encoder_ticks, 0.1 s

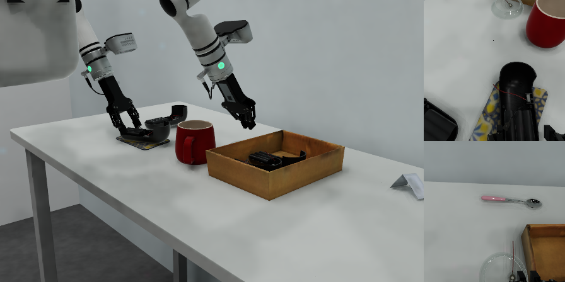R joints 74 107 -154 -60 42 62 85, 476 -87 82, 50 -10 -86, -4 -100 9, 10. L joints -25 -79 132 75 -88 -43 54, 348 211 42, 21 -42 -88, -90 -43 0, 62. Camera -302 -812 362, 65 71 -29, 74 -68 0
2885,3260,295,1367,2530,2757,3014,10,1769,1150,3550,2897,1043,1554,2661,62

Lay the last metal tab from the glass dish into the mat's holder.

2888,3317,281,1497,2488,2672,3005,9,1813,1222,3534,2987,1058,1566,2565,62
